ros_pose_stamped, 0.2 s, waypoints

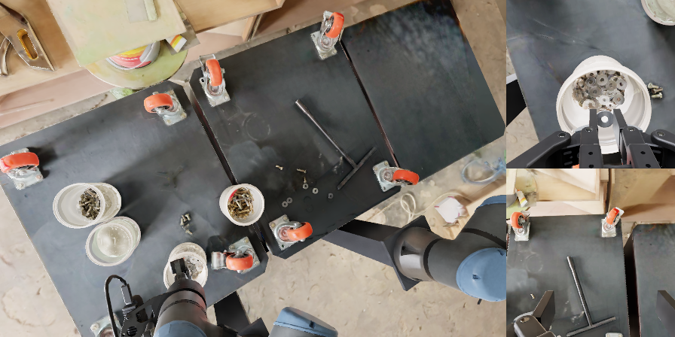R 370 -339 561, 50 2 -86, -1 -100 -3, 88. L 276 313 177, 0 0 -100, 98 -18 0, 17. Camera 456 212 829, -3 -23 -97, -43 -87 22
right_pose: {position: {x: 0.3702, y: -0.3394, z: 0.5610}, orientation: {x: -0.966, y: 0.008, z: -0.260, w: 0.012}}
right_gripper: {position: 0.0876}
left_pose: {position: {x: 0.2762, y: 0.3130, z: 0.1766}, orientation: {x: -0.768, y: -0.641, z: 0.000, w: 0.000}}
left_gripper: {position: 0.0169}

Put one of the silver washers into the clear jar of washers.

left_pose: {position: {x: 0.2765, y: 0.3139, z: 0.1600}, orientation: {x: -0.768, y: -0.641, z: -0.001, w: 0.000}}
left_gripper: {position: 0.0000}
